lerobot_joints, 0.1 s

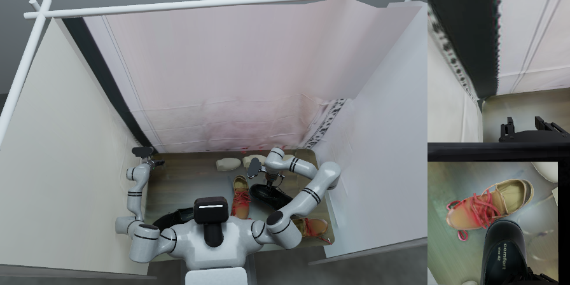R joints 48 54 -136 -106 -93 -81 170, 258 -298 179, -6 -8 -99, 88 -48 -1, 8. L joints -23 -105 80 91 150 78 -185, 470 280 152, 55 -9 -83, -15 -99 1, 42. Camera -141 -5 1459, 47 -2 -88, -8 -100 -2
{"right_j1.pos": 47.6, "right_j2.pos": 54.2, "right_j3.pos": -135.8, "right_j4.pos": -105.6, "right_j5.pos": -93.1, "right_j6.pos": -81.0, "right_j7.pos": 169.5, "right_grip.pos": 13, "left_j1.pos": -23.4, "left_j2.pos": -105.4, "left_j3.pos": 79.9, "left_j4.pos": 90.8, "left_j5.pos": 149.9, "left_j6.pos": 77.6, "left_j7.pos": -184.5, "left_grip.pos": 63}

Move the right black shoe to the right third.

{"right_j1.pos": 42.1, "right_j2.pos": 51.6, "right_j3.pos": -133.0, "right_j4.pos": -106.2, "right_j5.pos": -94.3, "right_j6.pos": -80.7, "right_j7.pos": 161.3, "right_grip.pos": 0, "left_j1.pos": -23.4, "left_j2.pos": -105.4, "left_j3.pos": 79.9, "left_j4.pos": 90.8, "left_j5.pos": 149.9, "left_j6.pos": 77.6, "left_j7.pos": -184.5, "left_grip.pos": 62}
